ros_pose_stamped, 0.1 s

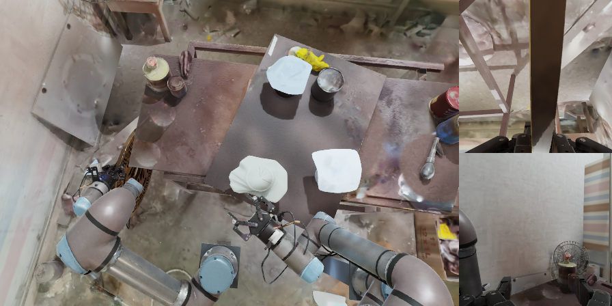R 235 258 1128, 60 80 -7, 80 -60 0, 76. L 395 831 696, 74 -11 -67, 15 99 0, 19. Camera 172 278 2103, 23 2 -97, 9 -100 0
right_pose: {position: {x: 0.2354, y: 0.2576, z: 1.1279}, orientation: {x: -0.654, y: -0.326, z: -0.611, w: 0.306}}
right_gripper: {position: 0.0763}
left_pose: {position: {x: 0.3950, y: 0.8311, z: 0.6956}, orientation: {x: 0.066, y: 0.911, z: -0.032, w: 0.407}}
left_gripper: {position: 0.0193}

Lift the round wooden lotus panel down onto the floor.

right_pose: {position: {x: 0.2355, y: 0.2577, z: 1.1280}, orientation: {x: -0.654, y: -0.327, z: -0.610, w: 0.305}}
right_gripper: {position: 0.0760}
left_pose: {position: {x: 0.4056, y: 0.8217, z: 0.6548}, orientation: {x: 0.075, y: 0.908, z: -0.036, w: 0.411}}
left_gripper: {position: 0.0003}
